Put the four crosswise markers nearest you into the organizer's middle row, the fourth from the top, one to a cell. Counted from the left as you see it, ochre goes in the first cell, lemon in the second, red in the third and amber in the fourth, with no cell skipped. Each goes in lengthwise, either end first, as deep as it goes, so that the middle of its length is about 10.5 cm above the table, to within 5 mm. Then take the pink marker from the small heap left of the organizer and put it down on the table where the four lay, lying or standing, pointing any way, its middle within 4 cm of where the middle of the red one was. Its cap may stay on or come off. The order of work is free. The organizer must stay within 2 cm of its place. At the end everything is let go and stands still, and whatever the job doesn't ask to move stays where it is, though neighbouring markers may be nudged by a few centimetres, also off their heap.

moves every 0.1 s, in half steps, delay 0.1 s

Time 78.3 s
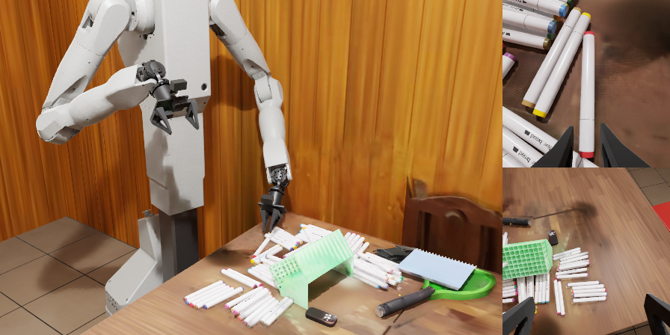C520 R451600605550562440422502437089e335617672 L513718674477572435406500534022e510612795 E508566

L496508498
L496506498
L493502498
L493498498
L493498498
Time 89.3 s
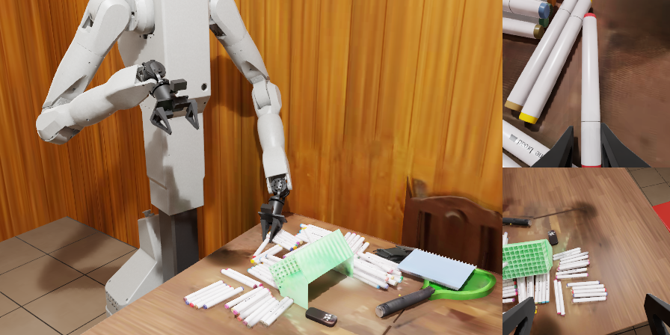C520 R451600605550562440422502437089e335617672 L513727672476571434406501535022e507616788 E508566

L498510515
L498510515
L498510515
L499510517
L499510517
L499510517
L499510517
L499510517
L499510517
L504484513
L508458509
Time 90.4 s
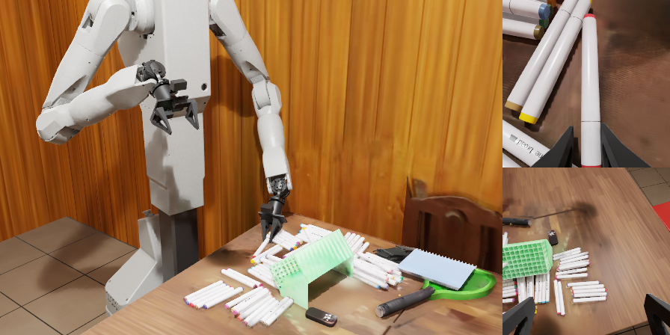C520 R451600605550562440422502437089e335617672 L513727672476571434406501535022e508615789 E508566

L504446504
L506444495
L503460489
L503476489
L502486493
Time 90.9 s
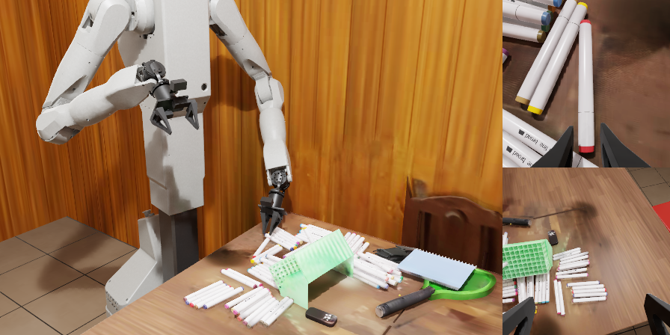C520 R451600605550562440422502437089e335617672 L513720675476573437407500536022e510612793 E508566

L500486492
L500486492
L500486492
L502488493
L500490494
L500494497
L501494499
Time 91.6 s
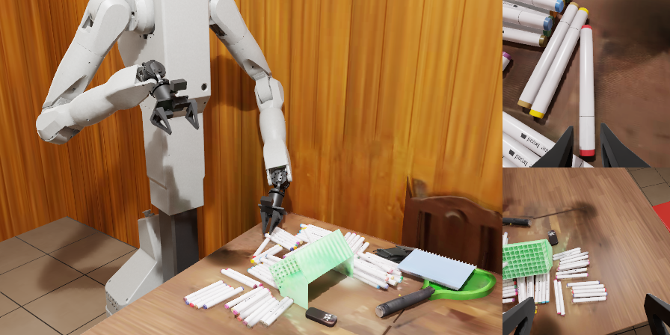C520 R451600605550562440422502437089e335617672 L513719674476573436407500536022e510612793 E508566

L503496500
L501496499
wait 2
L499510499
L499520499
L499526496500498500500
L495512491
L489510491
L493512495
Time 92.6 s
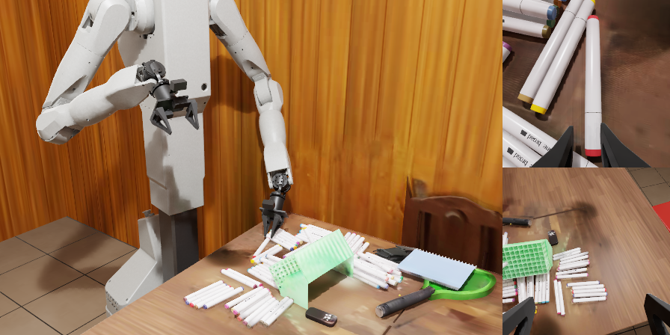C520 R451600605550562440422502437089e335617672 L514723674477573435406500534022e509614791 E508566

L494514497
L494508497
L494508497
L494510497
L494508497
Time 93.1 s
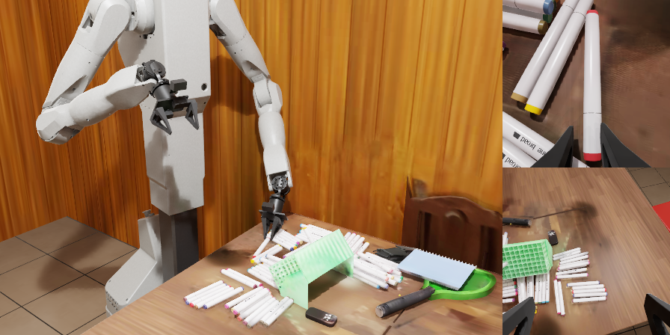C520 R451600605550562440422502437089e335617672 L514725674476572435406500534022e508615790 E508566

L494508497
L496504498
L496502498
L496500498
L496500498
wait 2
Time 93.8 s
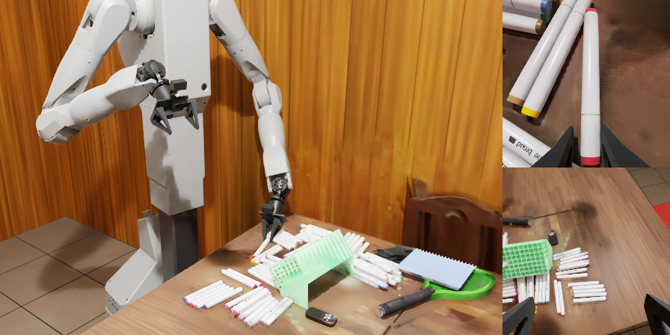C520 R451600605550562440422502437089e335617672 L513727673476572435406500534022e508615789 E508566

hold
L497498500
L494498500
L494500500
L494504500
L496504498
L499504501
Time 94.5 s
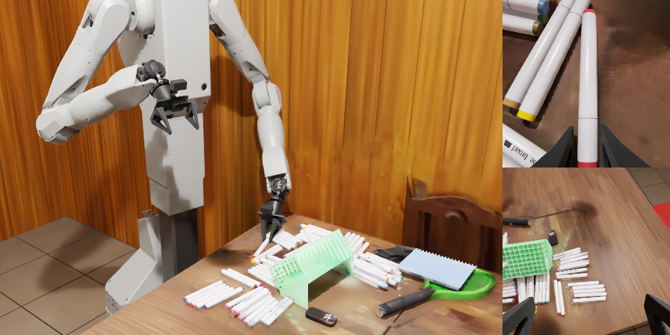C520 R451600605550562440422502437089e335617672 L512727673476572435406500534022e507616788 E508566

L498502504
L500502506
L501502504
L501500504
L501500504
L501500504
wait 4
L503500506
L503498509
L503500509
L501500507
L501500507
L501502507
L500502508
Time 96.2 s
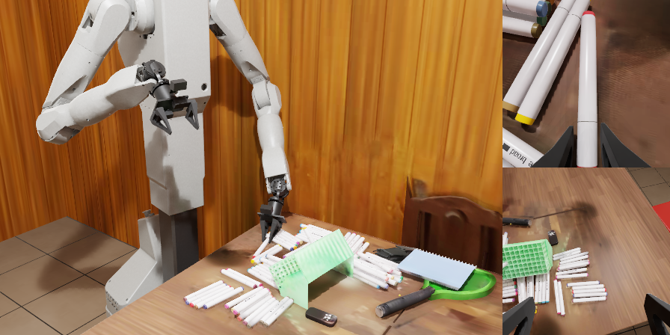C520 R451600605550562440422502437089e335617672 L512727672476571434406500535022e507616788 E508566

L501500507
L501500507
L501502507
L500502506
L501500507
L501500507
L501502507
L501502507
L501500510
L502500514
L502502514
L502504514
L501504513
L501504513
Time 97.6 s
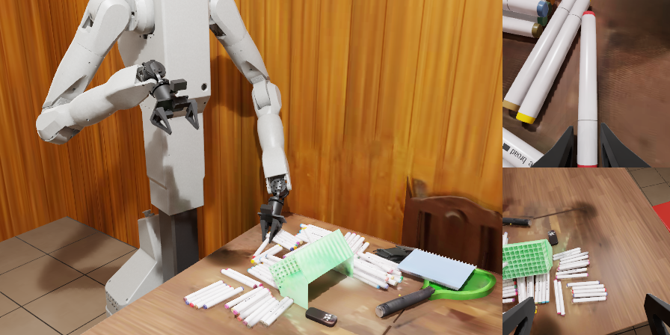C520 R451600605550562440422502437089e335617672 L512727672476571434406501535022e507616788 E508566

L502504511
L501504513
L501504513
L501504513
L501504513
L501504513
L501504513
L501504513
L501504513
L502504511503500500478
L501504513503500500478
L497504514504500502487
L497504514503500500488
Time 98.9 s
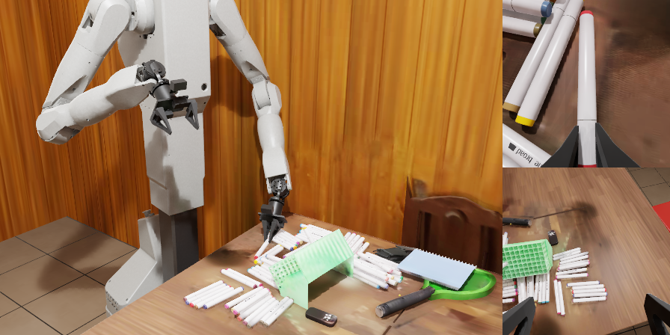C520 R451600605550562440422502437089e335617672 L513727672477571433406501534013e507616788 E508566

L497504514503500500488
L498504513
L498504513
L492470515
L487436518503500503490
